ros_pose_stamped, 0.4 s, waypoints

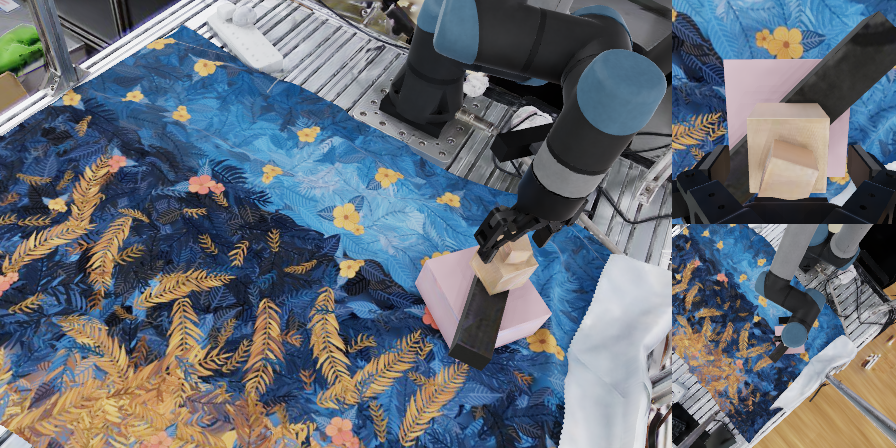R 369 272 175, 0 0 -100, -79 61 0, 85. Camera 913 215 776, -57 -22 -79, -51 85 13
pose: {position: {x: 0.3691, y: 0.2719, z: 0.1750}, orientation: {x: 0.443, y: -0.896, z: -0.001, w: 0.002}}
gripper: {position: 0.0847}

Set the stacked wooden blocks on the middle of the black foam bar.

pose: {position: {x: 0.3697, y: 0.2725, z: 0.2040}, orientation: {x: 0.444, y: -0.896, z: -0.001, w: 0.001}}
gripper: {position: 0.0845}
